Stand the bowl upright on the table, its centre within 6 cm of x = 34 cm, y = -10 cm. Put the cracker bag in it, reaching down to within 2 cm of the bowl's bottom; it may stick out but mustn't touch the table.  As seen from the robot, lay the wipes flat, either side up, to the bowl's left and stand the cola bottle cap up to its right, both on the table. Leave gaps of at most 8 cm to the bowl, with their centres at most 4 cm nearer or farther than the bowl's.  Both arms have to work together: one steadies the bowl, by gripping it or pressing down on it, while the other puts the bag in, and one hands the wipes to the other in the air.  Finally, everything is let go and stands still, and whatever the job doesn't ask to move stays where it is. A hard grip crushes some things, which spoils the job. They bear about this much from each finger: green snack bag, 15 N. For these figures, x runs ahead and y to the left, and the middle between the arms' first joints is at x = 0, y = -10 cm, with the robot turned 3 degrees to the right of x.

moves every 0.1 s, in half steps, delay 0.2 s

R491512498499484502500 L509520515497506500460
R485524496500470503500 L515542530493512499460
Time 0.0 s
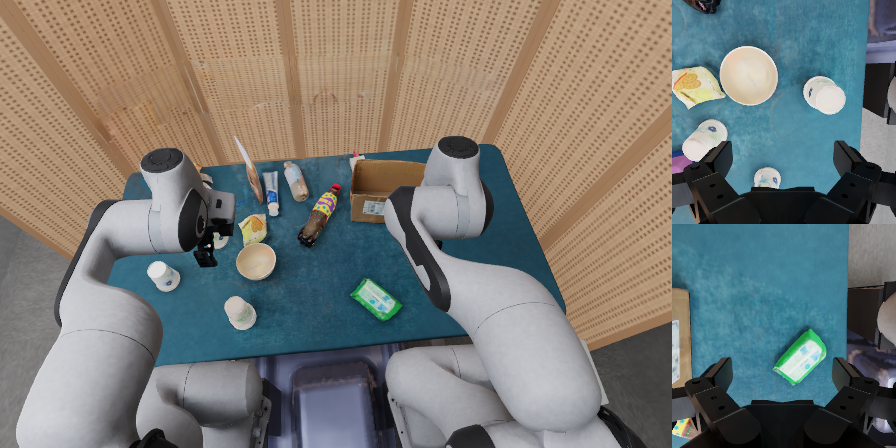C559 R553709357500600497502497400085e556622241 L424706354498600500505500400085e432622236

R472544493499442504500 L530580556486522499460
R461564492498424506500 L545614579478530498473
R453582489497406508500 L556644600472538501487
R450592489497398508500 L562660615468542502500
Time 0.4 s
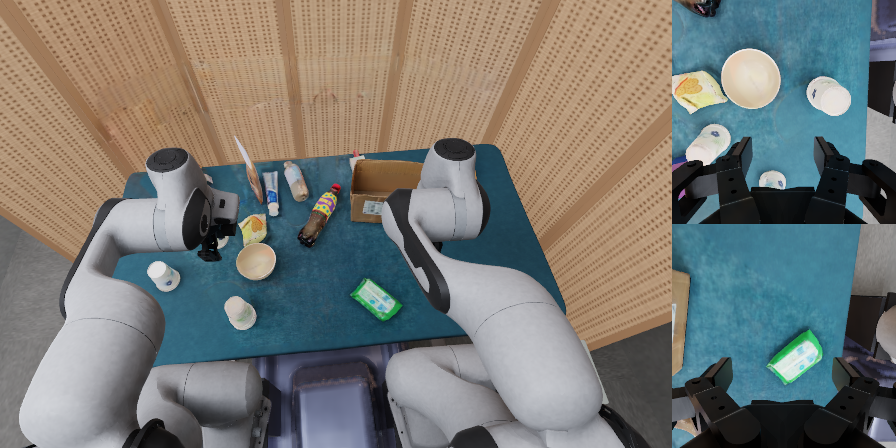C559 R550711357500600497519497402085e558622242 L426710356498600499500499400047e432620242

R451596487495392506500 L563666623465544503500
R453596489496390505500 L560668628466544504500
R453596489495388503500 L551654619469540507500
R455594490495388503500 L544638609475538506500
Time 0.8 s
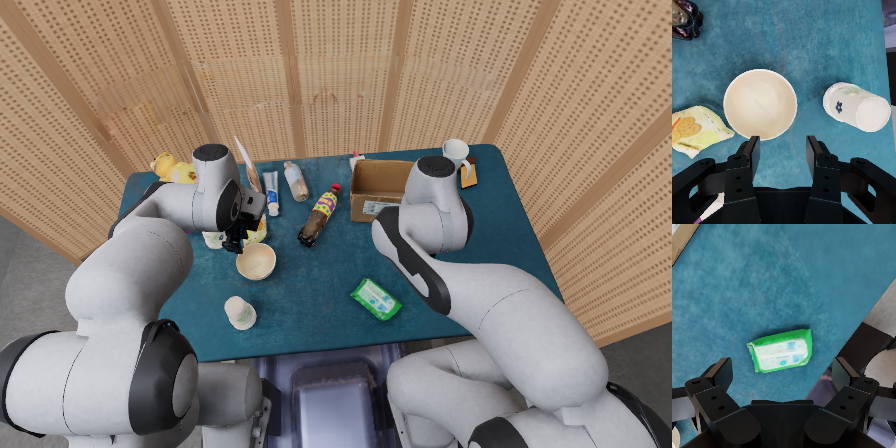C559 R542722355497600495565498424085e564621246 L434731369496599487481486403040e431615270

R455594490493388502500 L533608587481530505500
R455594490492388501500 L526582571485526503500
R455596493491388498500 L513546548490518503500
R455596493492388497500 L503520528495512503500
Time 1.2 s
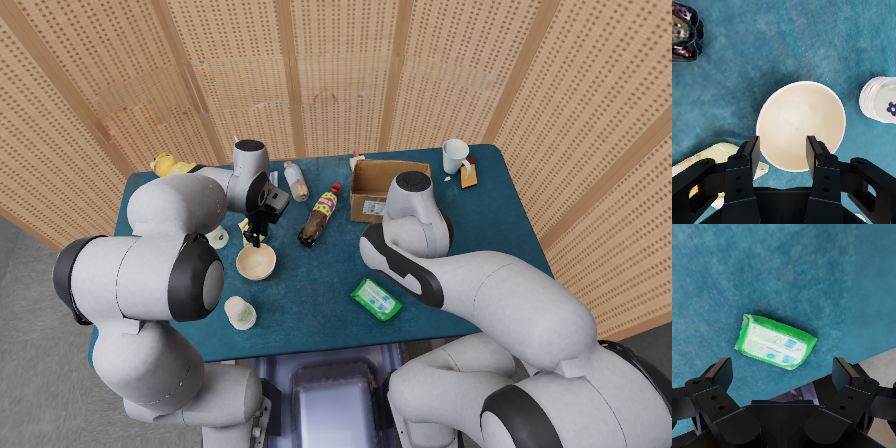C559 R534734353498600491596500472085e567618257 L441751383491597476466474410040e433620301

R455598493491388495500 L497504513496508505500
R456598491491388495500 L498498503498506503500
R462588493492398494500 L497498498498506503500
R468578498494408495500 L498498496496506502500
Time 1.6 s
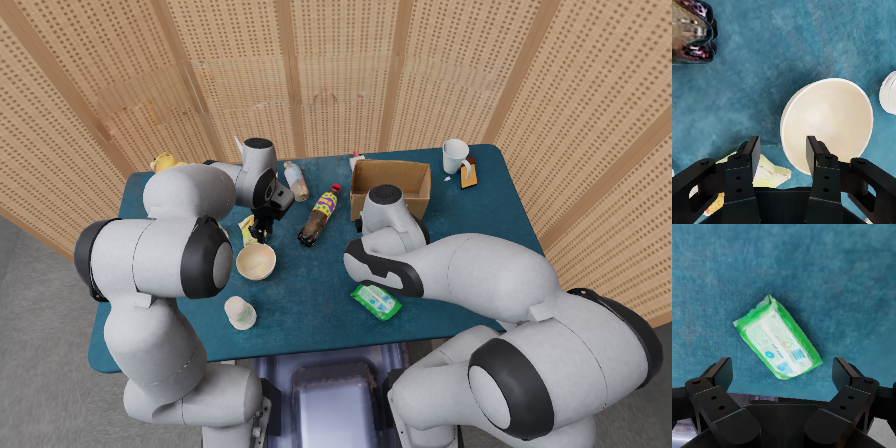C559 R526747351503599488596500528085e564615271 L443755388490596474463473411040e433623309

R478562503495428493500 L498498496496506502500
R482548506497442495500
R493532509498464496500
R497520510500478497500
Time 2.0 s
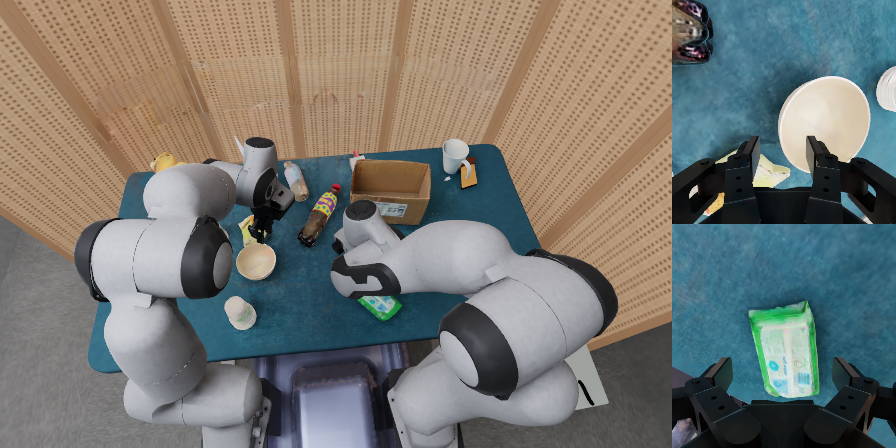C559 R520757349510599488574501567085e557614282 L442755388489596474461471413040e434623309

R503510510500488497500
R505506509501492498500
R504506508501494498500
R505506507
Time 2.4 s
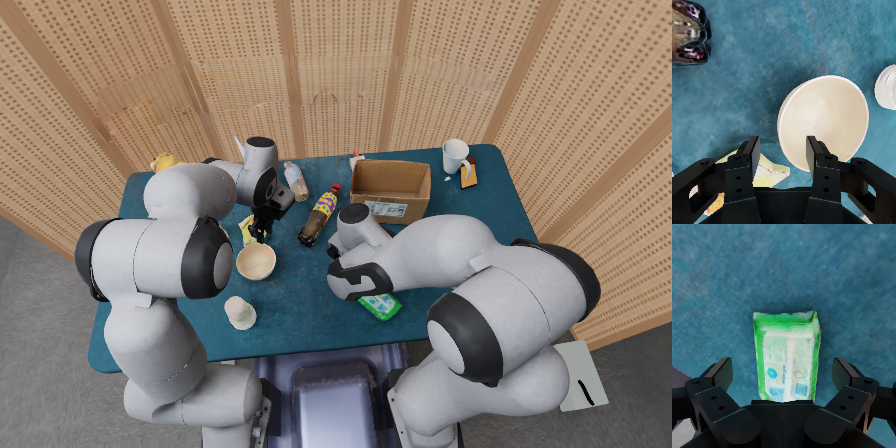C559 R519760349512599488567501574085e554614286 L442754388488596473460471413040e434623309

R505506507
R505506504
R502506504
R499504502
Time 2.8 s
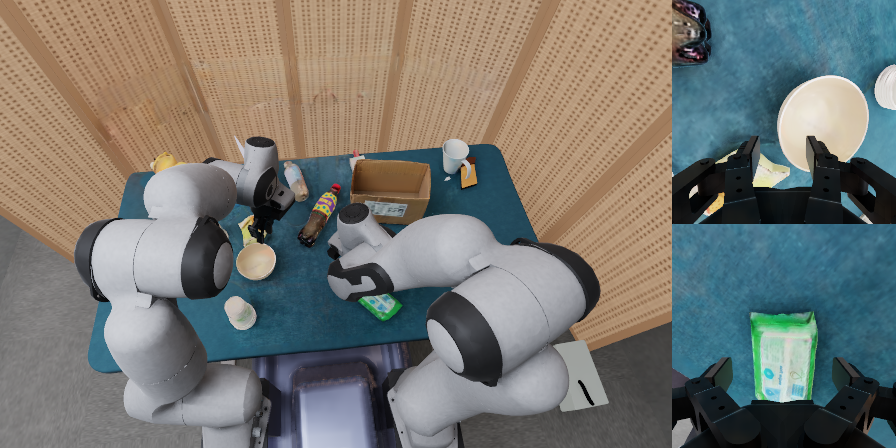C559 R519760350512599489566501576085e554614286 L442754388488596473460471413040e434623309

hold
hold
hold
hold
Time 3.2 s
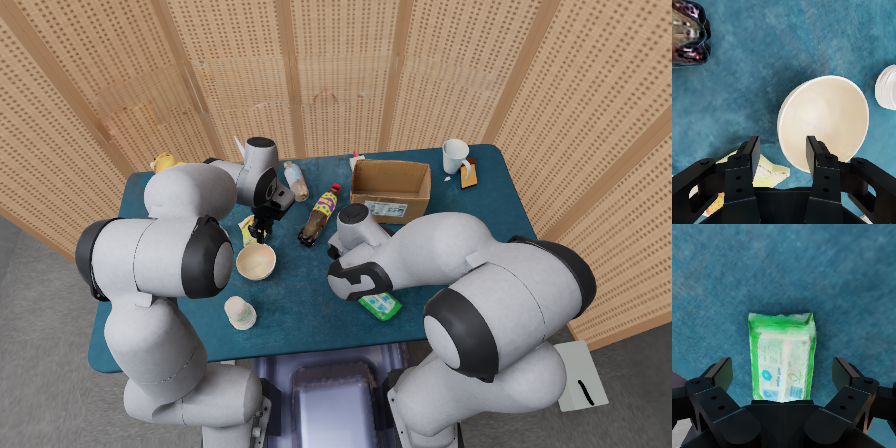C559 R519761350513599489565500576085e553614287 L442755387488596473460471413040e434624309

hold
R500518503 L497520495
R498536509500504500500 L496538489
R502564504 L494564482
R506586499 L489582479
R509586492 L490584477
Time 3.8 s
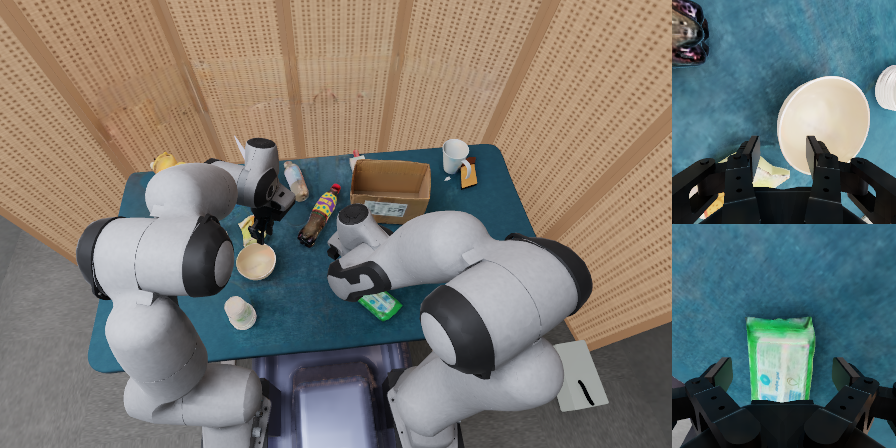C559 R519762351512599490565500576085e551615289 L442757387488595472460470413040e434624310

R510578485 L489574476
R508558483 L492554481
R505540484 L493538487504496501500
R501520488 L495520491506496502500
